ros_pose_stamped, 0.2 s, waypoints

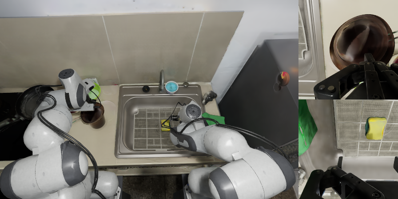R 383 -188 142, 31 0 -95, 0 100 0, 87. L 437 374 224, 1 1 -100, -1 100 1, 1. Camera -83 14 1208, 50 -1 -87, -3 -100 -1
right_pose: {position: {x: 0.3829, y: -0.1885, z: 0.1416}, orientation: {x: 0.001, y: 0.988, z: 0.002, w: 0.156}}
right_gripper: {position: 0.0871}
left_pose: {position: {x: 0.4371, y: 0.3737, z: 0.2244}, orientation: {x: -0.004, y: 1.000, z: 0.003, w: 0.005}}
left_gripper: {position: 0.0006}

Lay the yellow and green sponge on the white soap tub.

right_pose: {position: {x: 0.3971, y: -0.1685, z: 0.1030}, orientation: {x: 0.005, y: 0.990, z: 0.001, w: 0.142}}
left_pose: {position: {x: 0.4432, y: 0.3744, z: 0.2269}, orientation: {x: 0.000, y: 1.000, z: 0.001, w: -0.002}}
left_gripper: {position: 0.0000}
